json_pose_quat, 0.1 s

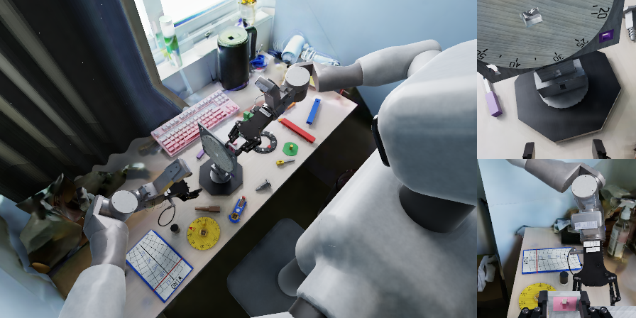R 364 7 249, -2 97 -25, 100 2 0, 30. L 440 120 78, 0 -78 -63, -96 16 -20, 57. Camera 91 256 798, 37 -36 -85, -69 -72 0
{"right": {"position": [0.364, 0.007, 0.249], "rotation": [0.436, -0.556, -0.564, -0.428], "gripper": 0.030}, "left": {"position": [0.440, 0.120, 0.078], "rotation": [0.262, 0.548, -0.717, 0.342], "gripper": 0.057}}

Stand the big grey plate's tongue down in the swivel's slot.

{"right": {"position": [0.364, 0.007, 0.243], "rotation": [0.436, -0.557, -0.564, -0.426], "gripper": 0.000}, "left": {"position": [0.440, 0.120, 0.079]}}
